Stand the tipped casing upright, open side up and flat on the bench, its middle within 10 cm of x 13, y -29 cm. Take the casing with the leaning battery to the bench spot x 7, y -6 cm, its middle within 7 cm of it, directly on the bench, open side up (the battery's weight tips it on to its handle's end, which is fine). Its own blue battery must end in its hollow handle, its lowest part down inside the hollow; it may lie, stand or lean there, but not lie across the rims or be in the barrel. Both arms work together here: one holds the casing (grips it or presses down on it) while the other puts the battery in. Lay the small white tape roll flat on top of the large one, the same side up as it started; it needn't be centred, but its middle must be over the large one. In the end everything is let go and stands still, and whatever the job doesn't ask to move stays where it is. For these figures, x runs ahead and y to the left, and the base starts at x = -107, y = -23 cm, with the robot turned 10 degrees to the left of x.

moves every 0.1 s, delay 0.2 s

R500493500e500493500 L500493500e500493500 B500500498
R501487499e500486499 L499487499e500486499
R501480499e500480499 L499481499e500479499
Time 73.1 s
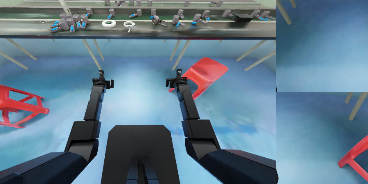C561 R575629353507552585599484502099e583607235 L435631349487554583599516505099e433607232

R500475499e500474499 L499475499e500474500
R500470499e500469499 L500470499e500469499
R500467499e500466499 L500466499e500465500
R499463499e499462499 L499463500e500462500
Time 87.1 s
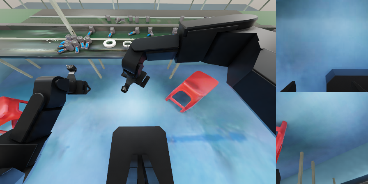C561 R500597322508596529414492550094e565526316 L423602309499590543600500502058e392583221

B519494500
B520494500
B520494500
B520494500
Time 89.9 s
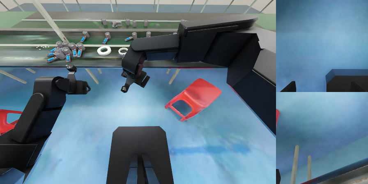C561 R500597322508596529414492550094e565526316 L423602309499590543600500502058e392583221

B520495500
B520494500
B520494500
B520494500
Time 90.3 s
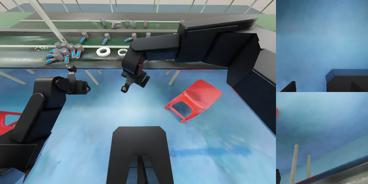C561 R500597322508596529414492550094e565526316 L423602309499590543600500502058e392583221

B520494500
B520494500
B519494500
B519494500
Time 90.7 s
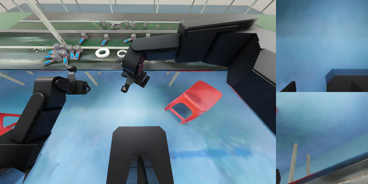C561 R500597322508596529414492550094e565526316 L423602309499590543600500502058e392583221

B519495500
B519495500
B520495500
B520494500
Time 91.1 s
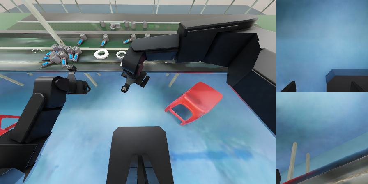C561 R500597322508596529414492550094e565526316 L423602309499590543600500502058e392583221

B520494500
B520494500
B520494500
B520494500
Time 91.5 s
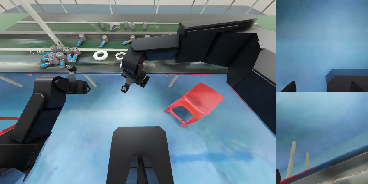C561 R500597322508596529414492550094e565526316 L423602309499590543600500502058e392583221

B520494500
B519494500
B519494500
B519495500
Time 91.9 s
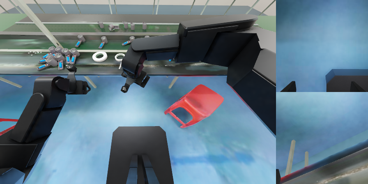C561 R500597322508596529414492550094e565526316 L423602309499590543600500502058e392583221

B519495500
B520495500
B520494500
B520494500
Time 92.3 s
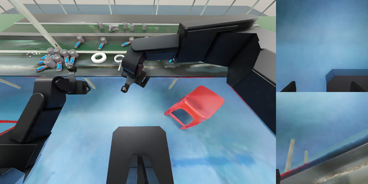C561 R500597322508596529414492550094e565526316 L423602309499590543600500502058e392583221

B520494500
B520494500
B520494500
B520494500
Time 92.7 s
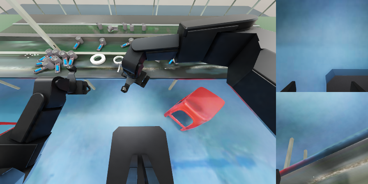C561 R500597322508596529414492550094e565526316 L423602309499590543600500502058e392583221

B520494500
B519495500
B519495500
B519495500
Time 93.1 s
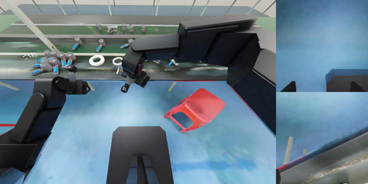C561 R500597322508596529414492550094e565526316 L423602309499590543600500502058e392583221

B519494500
B520494500
B520494500
B520494500
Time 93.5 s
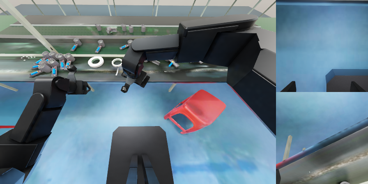C561 R500597322508596529414492550094e565526316 L423602309499590543600500502058e392583221

B520494500
B520494500
B520494500
B520494500
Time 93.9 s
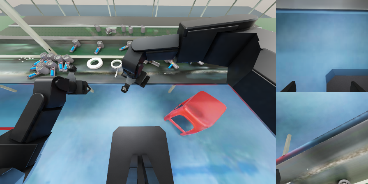C561 R500597322508596529414492550094e565526316 L423602309499590543600500502058e392583221

B519495500
B519495500
B519495500
B519494500
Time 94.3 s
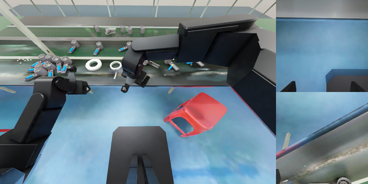C561 R500597322508596529414492550094e565526316 L423602309499590543600500502058e392583221

B520494500
B520494500
B520494500
B520494500
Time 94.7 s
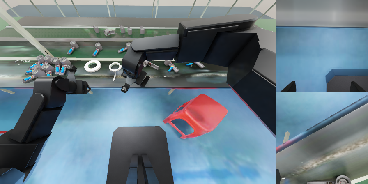C561 R500597322508596529414492550094e565526316 L423602309499590543600500502058e392583221

B520494500
B520494500
B519494500
B519495500
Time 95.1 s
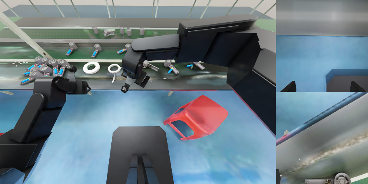C561 R500597322508596529414492550094e565526316 L423602309499590543600500502058e392583221

B519495500
B520495500
B520494499
B520494500
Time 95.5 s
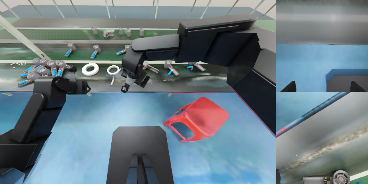C561 R500597322508596529414492550094e565526316 L423602309499590543600500502058e392583221

B520494500
B520494500
B520494500
B519494500
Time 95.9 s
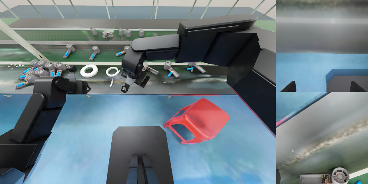C561 R500597322508596529414492550094e565526316 L423602309499590543600500502058e392583221

B519494500
B519494500
B520495500
B520495500
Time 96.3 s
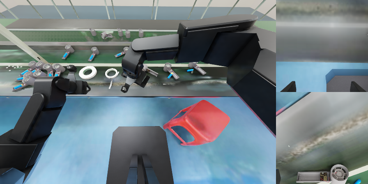C561 R500597322508596529414492550094e565526316 L423602309499590543600500502058e392583221

B520495500
B520494500
B520494500
B520494500
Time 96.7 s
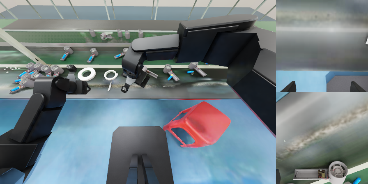C561 R500597322508596529414492550094e565526316 L423602309499590543600500502058e392583221

B520494500
B519494500
B519494500
B519494500
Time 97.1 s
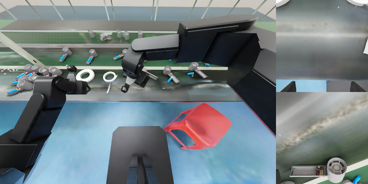C561 R500597322508596529414492550094e565526316 L423602309499590543600500502058e392583221

B519495500
B520495500
B520495500
B520494500
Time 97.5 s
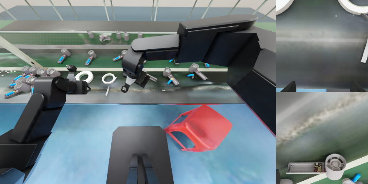C561 R500597322508596529414492550094e565526316 L423602309499590543600500502058e392583221

B520494500
B520494500
B520494500
B520494500
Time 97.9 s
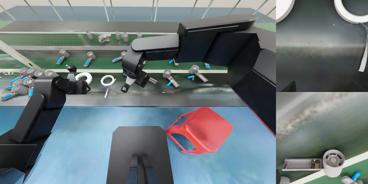C561 R500597322508596529414492550094e565526316 L423602309499590543600500502058e392583221

B519494500
B519494500
B519495500
B519495500
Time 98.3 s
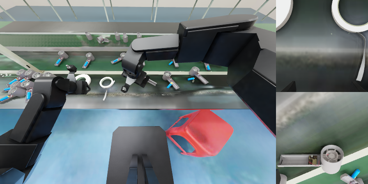C561 R500597322508596529414492550094e565526316 L423602309499590543600500502058e392583221

B520495500
B520494500
B520494500
B520494500
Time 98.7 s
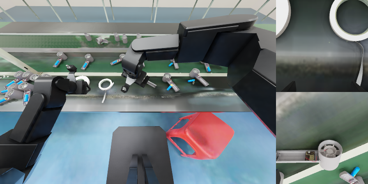C561 R500597322508596529414492550094e565526316 L423602309499590543600500502058e392583221

B520494500
B520494500
B520494500
B519494500
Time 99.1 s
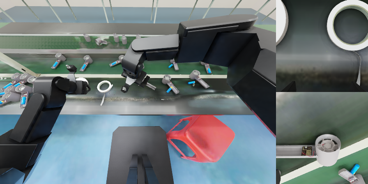C561 R500597322508596529414492550094e565526316 L423602309499590543600500502058e392583221

B519494500
B519495500
B519495500
B520495500
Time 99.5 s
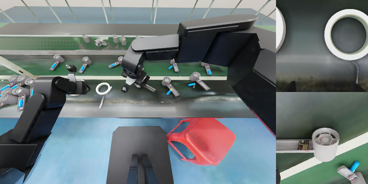C561 R500597322508596529414492550094e565526316 L423602309499590543600500502058e392583221

B520494500
B520494500
B515495500
B510497500
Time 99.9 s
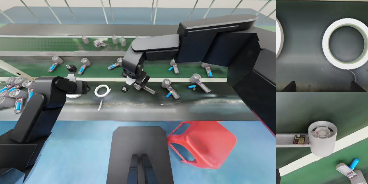C561 R500597322508596529414492550094e565526316 L423602309499590543600500502058e392583221

B505498500
hold
hold
hold
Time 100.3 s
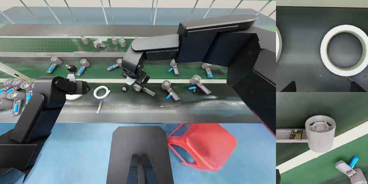C561 R500597322508596529414492550094e565526316 L423602309499590543600500502058e392583221

R500504500 L500504502
R499508499 L500509504
R498516496500502499500e491497501 L501517506e491490506
R498522495e488497501 L501524507e490488509
R500521498501499497500 L497525506497501502500
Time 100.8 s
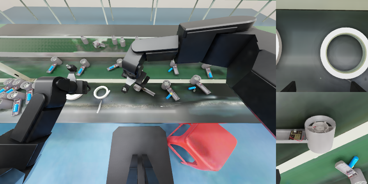C561 R500599322507596528414491551094e565527316 L423603311500589545600499502058e392583221

R494518497 L496522510
R493517495 L499519508
R495517492498500499500e488505500 L501517505e497495509
R495509496e489497501 L502509504e495493509
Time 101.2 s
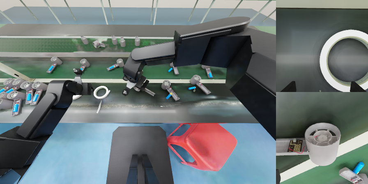C561 R500606322509595529415492552094e563528316 L423612313499590543600500502058e390581223

R496502500 L497502501
R496497503 L496498503
R496497503 L496497503
R496498502 L496497503
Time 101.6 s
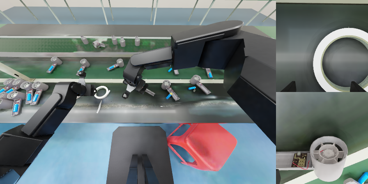C561 R500610320509596527415494553094e561530316 L425616314501591542600498501058e390580224

R496498502 L496498502
R497498501 L497498502
L498499501
hold
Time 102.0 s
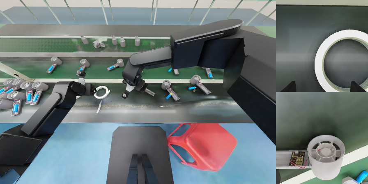C561 R499610320509596528415493552094e561529316 L424616314500591542600499502058e390580225

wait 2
R500505502 L499504502
R500511504 L498508504
R501519504498502500500 L498514506499499501500
R501525502497502500500 L501518507e502500509
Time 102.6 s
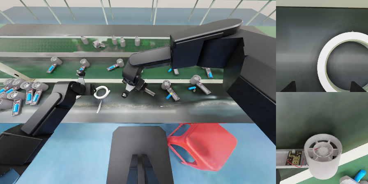C561 R499610322509595529415492552094e560530316 L423616315500590543600499502058e390580225

R502527501497501499500 L503518506e501500508
R503524502 L503516503
R502519501 L502512503
R502516500 L504511503
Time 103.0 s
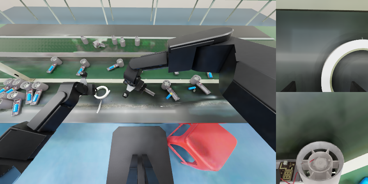C561 R499618325509596528415492553094e559534315 L421622318498590543600501503058e390580227

R501514498 L506511504
R501514498 L507512503
R501510497 L508508501
R501506495 L507504500
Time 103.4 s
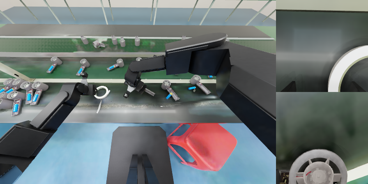C561 R499623327509595528416493553094e558537315 L420625320496590543600502504058e390580228

R500504495498500500460 L508503500499501498460
R500504495498500500460 L508503500499501498460
R500504496498500500464 L508503499500501498460
R500503495499500500484 L508503499500501498478
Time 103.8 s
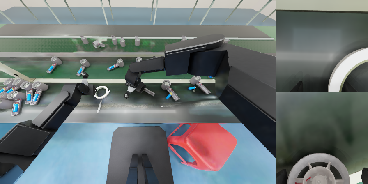C561 R499624327510596528416493553069e558538315 L420626320497590542600502504033e391581229

R500503496499501500488 L506503498499501499490
R500503495498500500488 L505502498499500499490
R501503496499500500488 L504501499500500499490
R501503497 L504501499
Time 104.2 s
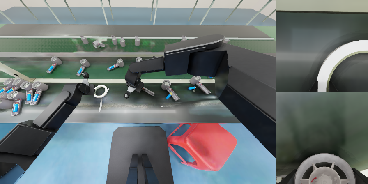C561 R500625327510595528416493553055e557538315 L421626320498590543600501503011e391581229

R501503496 L503501499
R501503496 L503500499
R501503497 L502500499
R501503496 L502500500
R501503496 L502500500
R501503496 L502500500
R501503496 L502500500
R501503496
R501503496
R501503496
R501503496
R501503496
R499495494 L502497500
R498488493 L502493500
R496478492499500502490 L501489500
R496470494500500503490 L499485500
R498467499500503508490 L496482501
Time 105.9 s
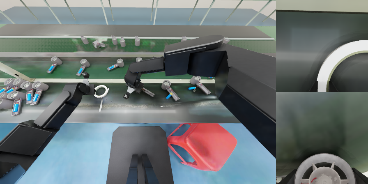C561 R499624324511596525416495555055e558538315 L422626320498591542600500503011e391581229

R504468504500508513490 L493479504
R513478503498511515490 L489478505
R513485501497512516490 L485476506503499503490e485482505
R511490499497511516490 L478476506503499503490e482478503
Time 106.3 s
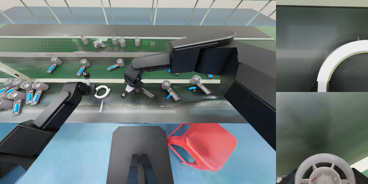C561 R498616321501598522421487560055e565536315 L425624319501592540600498502011e391581229

R511493497496510515490 L476478505502501504490
R512492499497511515490 L472484504502499503490
R511490502498512516490e541515482 L466485505502499503490
R512490500497511516490 L457488504502498504490
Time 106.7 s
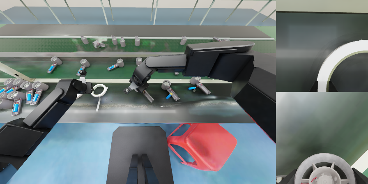C561 R501614320483597516436477573055e580540311 L421620319502592540600498502011e387576230

R512491500497511516490 L452492502501497504490
R513490502498512515490 L451495499499497504490
R512490502498512515490 L451494500500497504490
R512491500498511515490 L451493501501497504490
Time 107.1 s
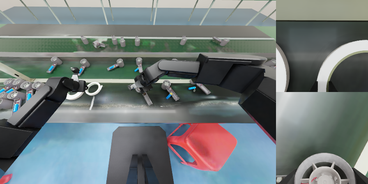C561 R503614319464592514456470584055e594547304 L411617320503591542600497500011e383571227

R513490501498511515490 L451494500500497504490
R514490502498511515490 L451493500499497504490
R514490502498512515490 L451492500500497504490
R514490501498512514490 L453492500500497504490
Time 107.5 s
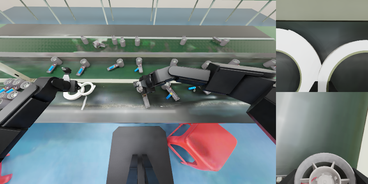C561 R505613318449584515474468591055e603552297 L400617320502591542600497500011e379566225

R513490500498511514490 L455493499500497504490
R513490501498511515490 L459492500500497503490
R514490501497511515490 L460492499500497503490
R514491501497512515490 L465492500500498504490
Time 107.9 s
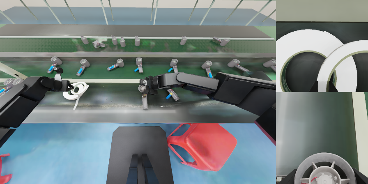C561 R509612318433571522500471596055e613558287 L387617320502591542600498501011e377560224

R514490502498512514490e517510472 L469493500500498504490
R513490500497511514490e515510472 L476494501501498503490
R513489501497512515490 L479495501500498503490
R514489502498512515490 L481495501501498503490
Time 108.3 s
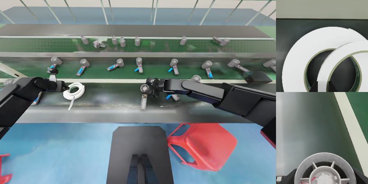C561 R512611317423557529521479596055e619563277 L379618320501591541600499501011e375558223

R514490501498511515490 L482494502501498503490
R514494500497511514490 L485495502
R514496502497511513490 L486496503
R511504503499507508490 L489497503
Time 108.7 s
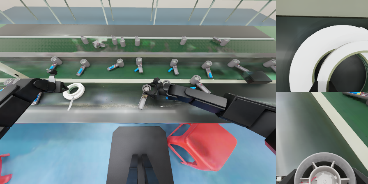C561 R515610317417540539540493591055e622568268 L377619319500591541600499503011e375558223

R510512505500504503490 L490498502
R509514508500503500490 L491499503
R507514507 L492500503
R502510505 L492499503
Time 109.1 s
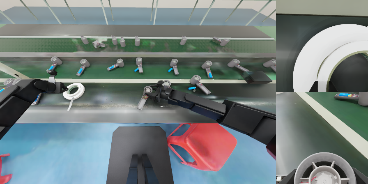C561 R517614316417532545548501588055e623572263 L375621319500591541600499503011e375558224

R499509505 L492499503
R499504503 L492498502
R499500502 L492498501
R500499502 L492498501
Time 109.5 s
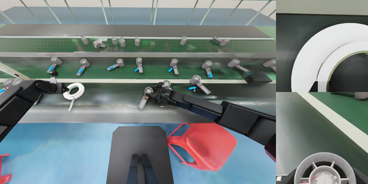C561 R519618318418532547549501587055e622573263 L375623320500591541600499503011e376559224

R500499502 L492497501
R500499502 L492497501
R500499502 L493497501
R500499502 L494498500
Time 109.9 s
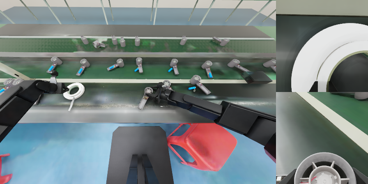C561 R519618318417532547549501587055e622573263 L375623320500591542600499502011e376559224

R500498502 L495498500
R500499502 L496498499
L497498500
L498498500
